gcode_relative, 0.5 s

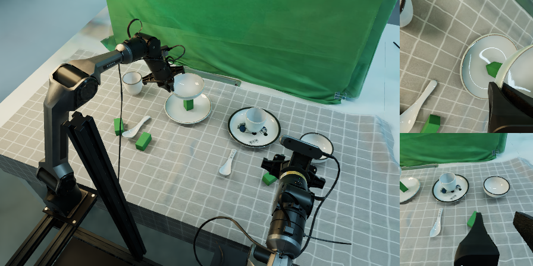R 232 -284 218, 81 4 -58, 1 -100 -6, 48. L 453 170 122, 26 -15 -95, 46 -85 27, 6. Camera -255 -230 875, 58 23 -78, 38 -92 0

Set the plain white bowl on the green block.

T1 G91 G1 X0.0 Y0.0 Z0.0 A0.0 B0.0 C0.0 S48.8
T2 G91 G1 X-0.4 Y-0.4 Z-1.1 A0.0 B0.0 C0.0 S0.0
